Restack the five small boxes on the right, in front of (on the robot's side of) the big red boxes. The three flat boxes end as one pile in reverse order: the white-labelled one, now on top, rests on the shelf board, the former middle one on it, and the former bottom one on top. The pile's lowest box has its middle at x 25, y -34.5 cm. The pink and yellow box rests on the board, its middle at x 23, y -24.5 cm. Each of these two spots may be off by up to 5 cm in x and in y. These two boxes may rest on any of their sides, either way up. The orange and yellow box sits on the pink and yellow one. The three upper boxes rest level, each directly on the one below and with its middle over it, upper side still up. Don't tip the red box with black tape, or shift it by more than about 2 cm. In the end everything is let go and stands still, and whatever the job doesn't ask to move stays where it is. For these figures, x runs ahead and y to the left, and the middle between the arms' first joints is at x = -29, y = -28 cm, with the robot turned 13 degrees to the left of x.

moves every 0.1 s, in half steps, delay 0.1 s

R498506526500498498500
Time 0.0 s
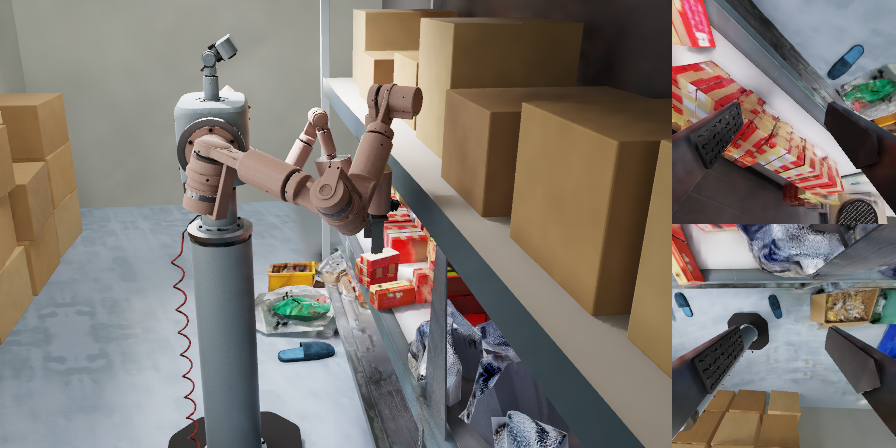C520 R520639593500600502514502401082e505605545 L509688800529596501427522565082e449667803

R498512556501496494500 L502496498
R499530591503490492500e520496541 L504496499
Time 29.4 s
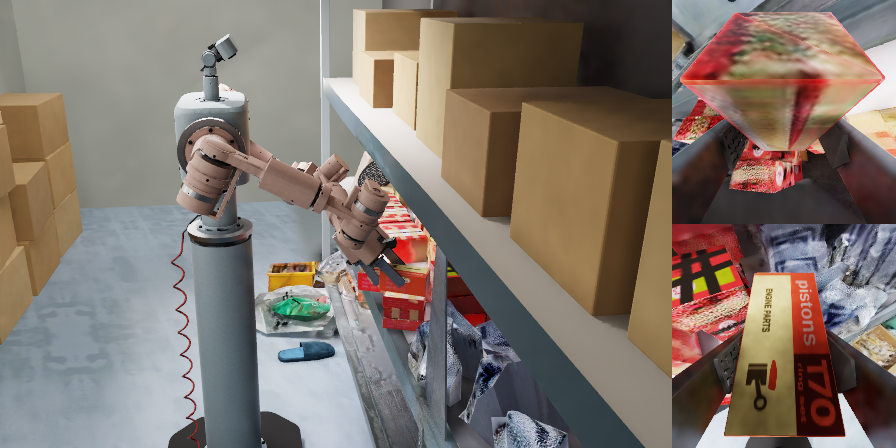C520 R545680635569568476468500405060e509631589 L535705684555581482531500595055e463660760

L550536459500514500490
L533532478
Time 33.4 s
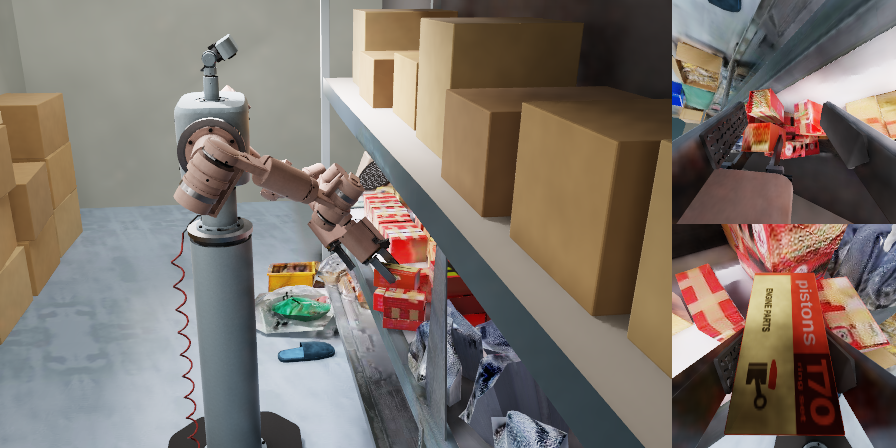C520 R544698676568568470460500408060e494636632 L519703709558566452563501578073e441673807

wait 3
R500512500502502500490
R500524500
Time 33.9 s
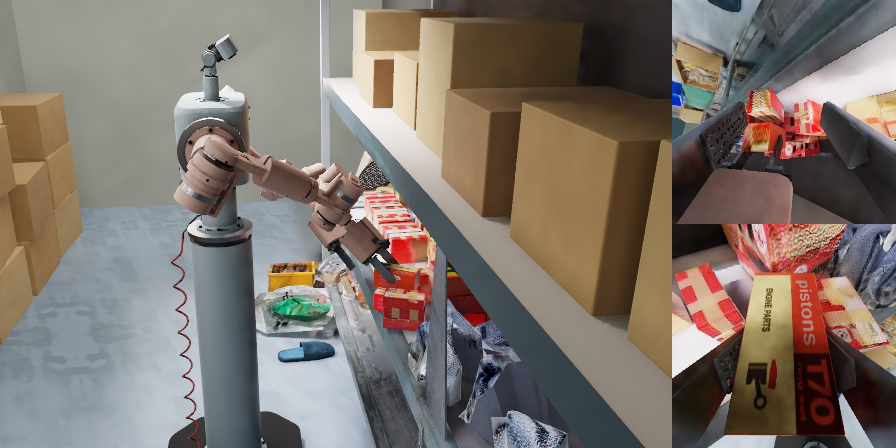C520 R543698676567568470460500408060e494636632 L519703709558566452563501578073e441673807

R500524498
R500520498
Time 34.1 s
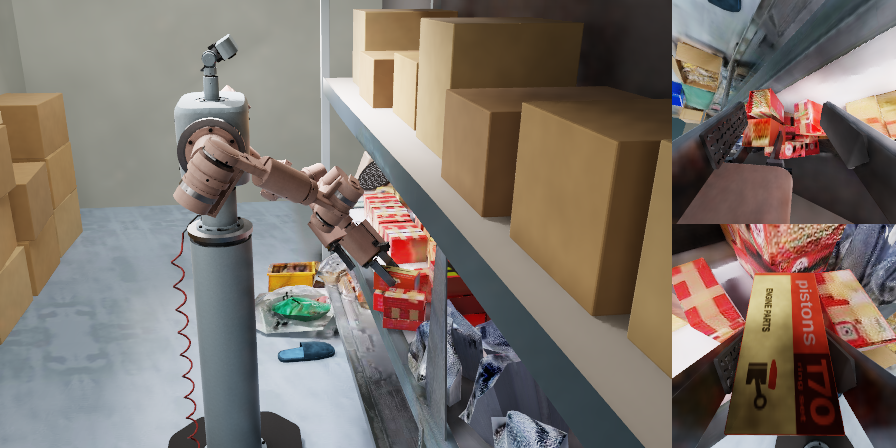C520 R543701676567568470459500409060e493637632 L519703709558566453563501578073e441673807

R500512500
R500506500
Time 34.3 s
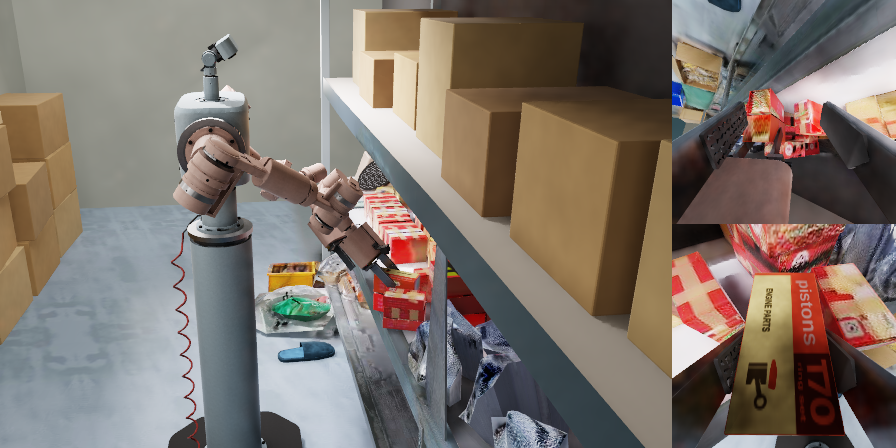C520 R543702676567568470459500409060e493638632 L519703709558566453563501578073e441673807

R500504500500500500519e492514499
R500504500500500500519e490516499
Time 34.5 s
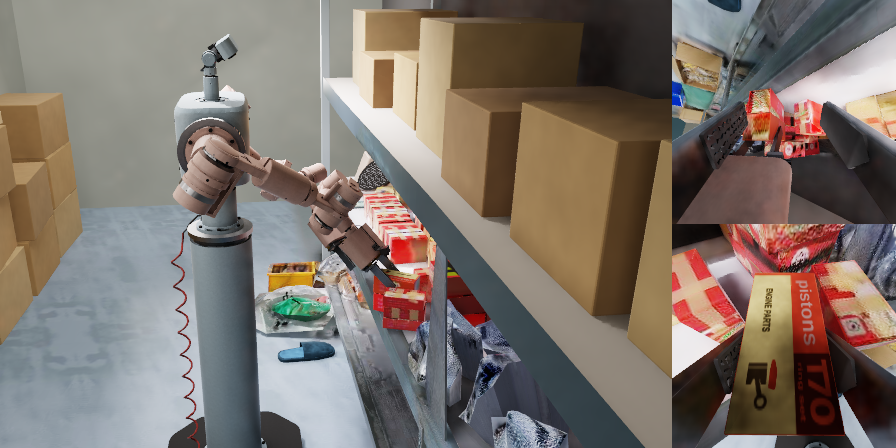C520 R544703676567568470459500409064e492638632 L519703709558566452563501578073e441673807

R498502500502502500510
hold
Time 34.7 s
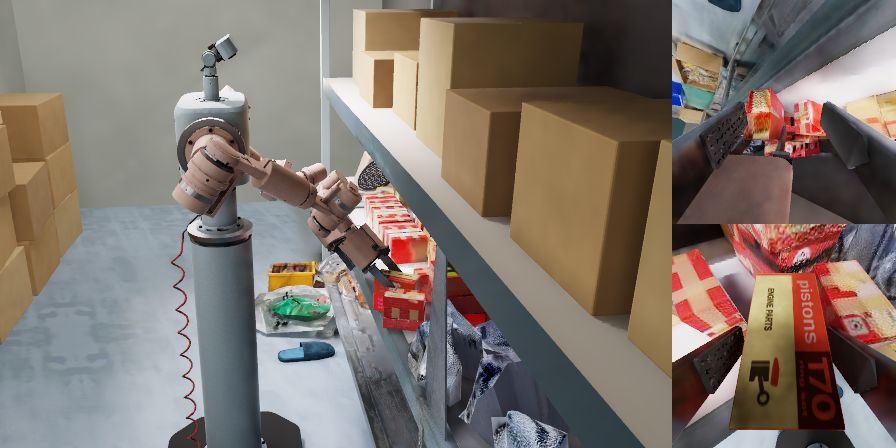C520 R544703676567568470459501409079e491640632 L519703709558566453563501578073e441673807

hold
hold
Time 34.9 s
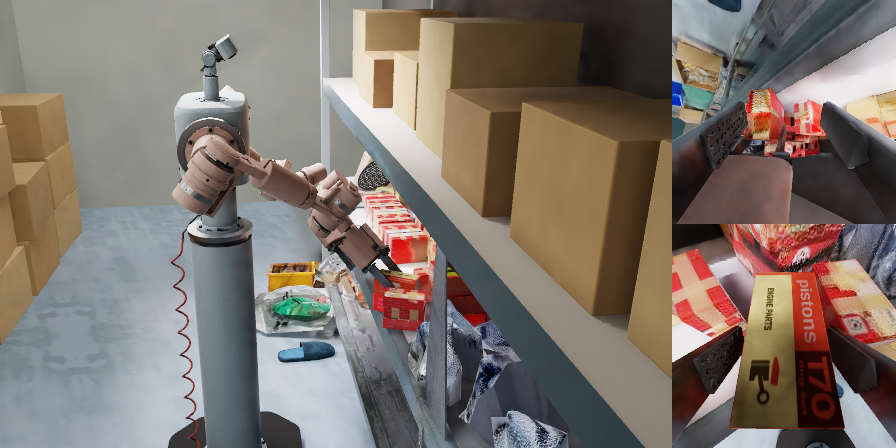C520 R543703676567568471459501409079e491640632 L519703709558566453563501578073e441673807

hold
R496478501500498502500
R491454505
R481434505503492506500
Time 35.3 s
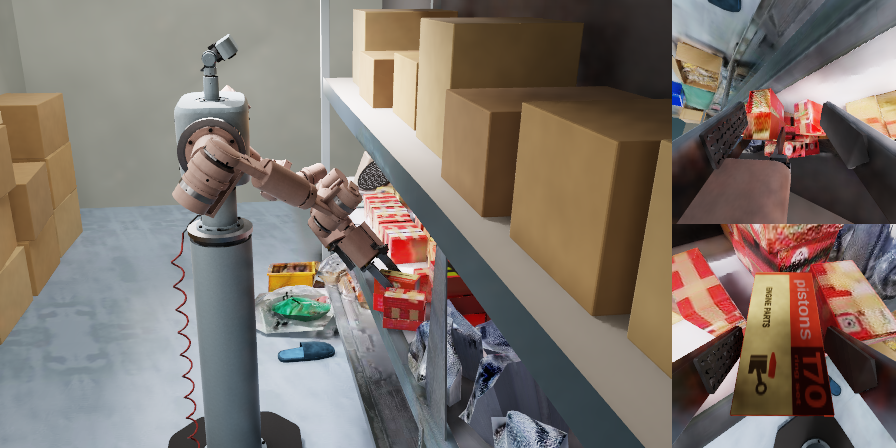C520 R542701676566569471460500409079e492639631 L519703709558566453563501578073e441673807

R469424502505484511500
R462448499506478515504
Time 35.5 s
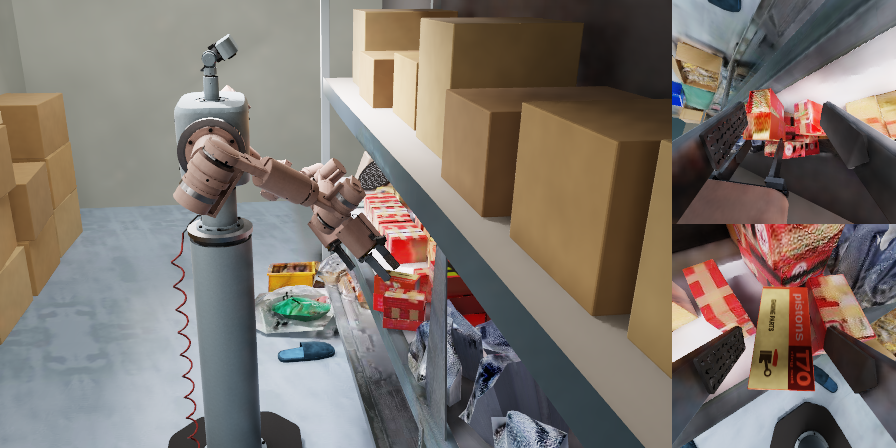C520 R539693677565571474464500407079e495636629 L519703709558566453563501578073e441673807

R453474502506474517500
R455492502504480513500
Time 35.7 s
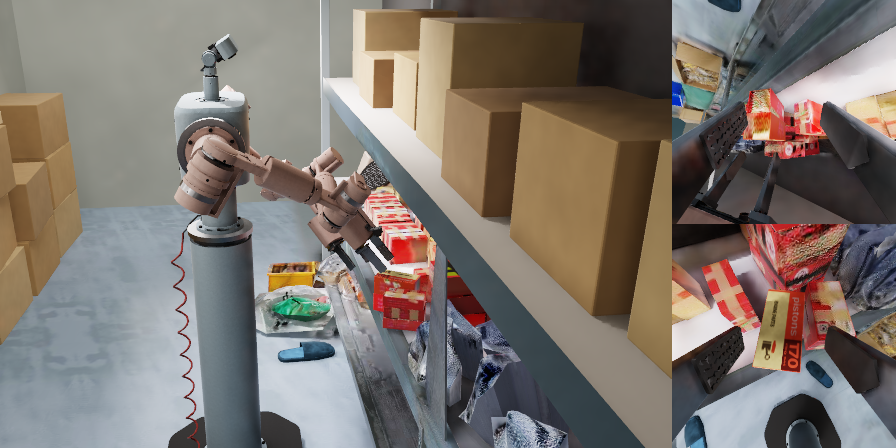C520 R535688677563575482473500404081e498635626 L519703709558566453563501578073e441673807

R461502503503488508500
R479504503501494504500
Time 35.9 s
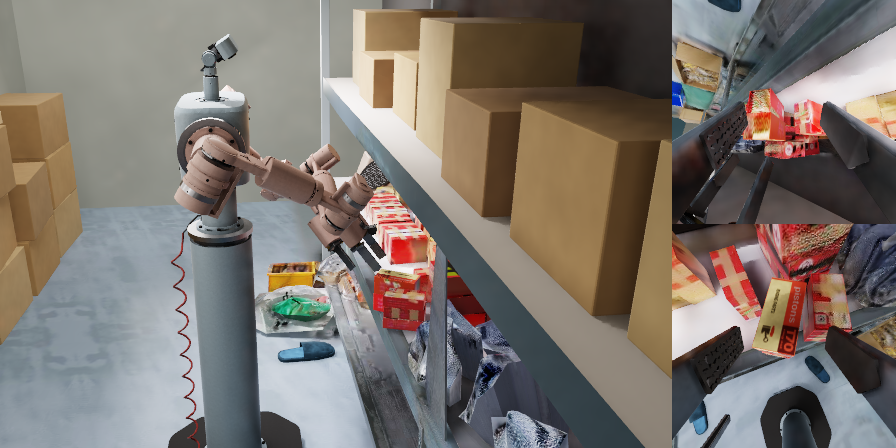C520 R530688678561578487479500402082e499635623 L519703709558566453563501578073e441673807

R494502501
hold
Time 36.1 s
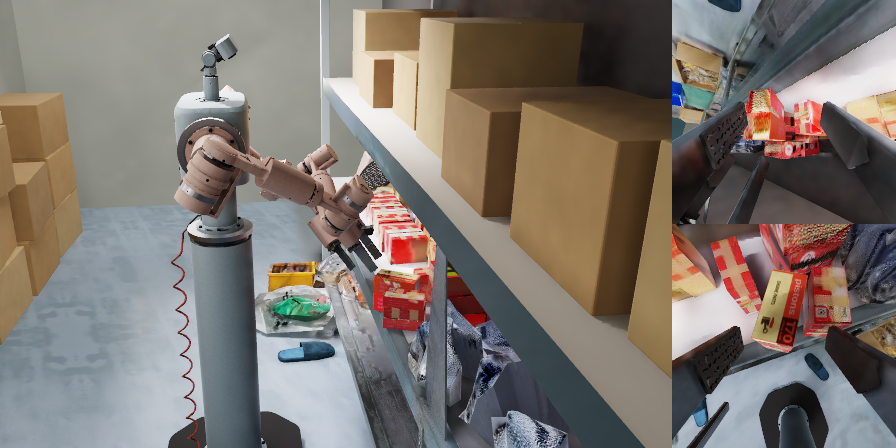C520 R529688678560579488480500402082e499636623 L519703709558566453563501578073e441673807

hold
hold
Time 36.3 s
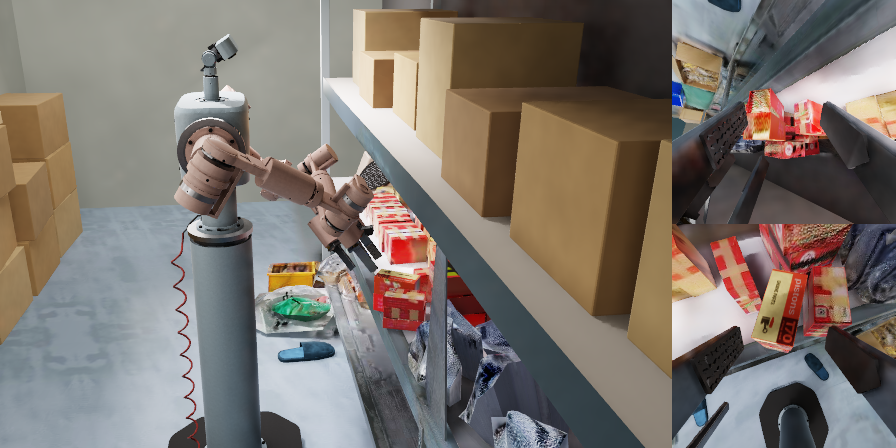C520 R528688678560579488481500402082e499636623 L519703709558566453563501578073e441673807

hold
hold
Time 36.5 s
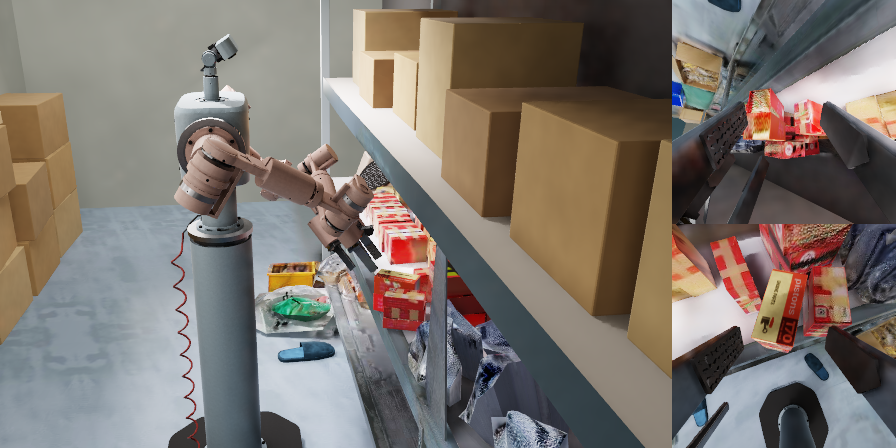C520 R528688678560579488480500402082e499636623 L519703709558566453563501578073e441673807

hold
hold
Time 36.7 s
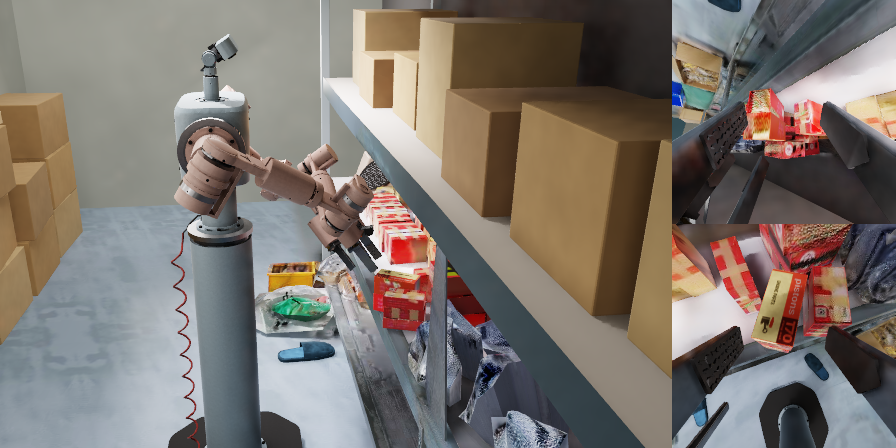C520 R528688678560579488481500402082e499636623 L519703709558566453563501578073e441673807

hold
hold
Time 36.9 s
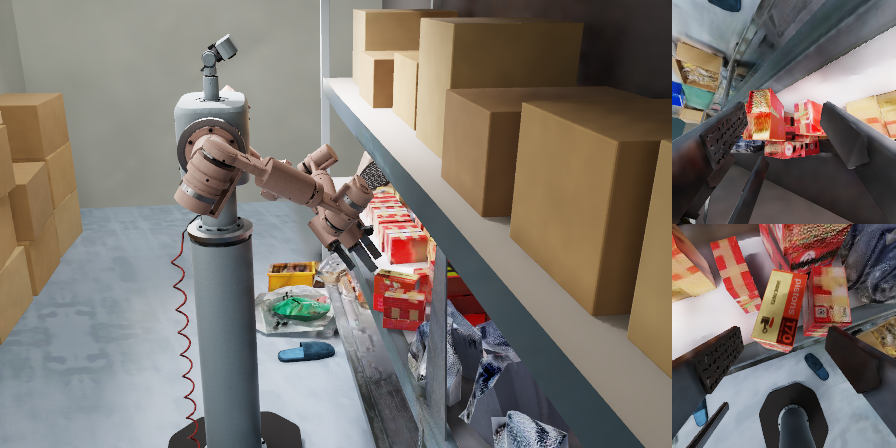C520 R528688678560579488481500402082e499636623 L519703709558566453563501578073e441673807

hold
hold
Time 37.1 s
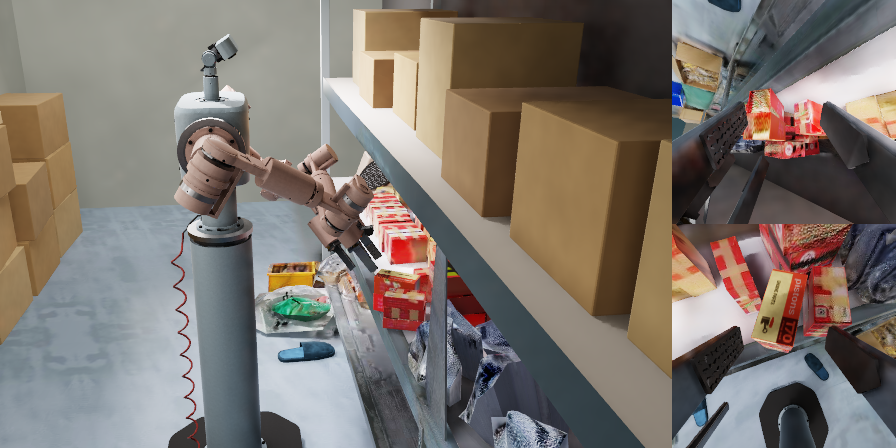C520 R528688678560579488481500402082e499636623 L519703709558566453563501578073e441673807

hold
hold
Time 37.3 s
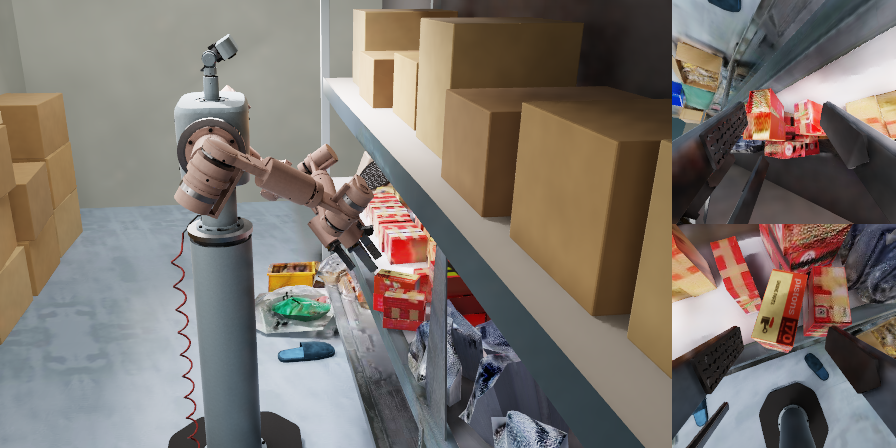C520 R528688678560579488481500402082e499636623 L519703709558566453563501578073e441673807

done
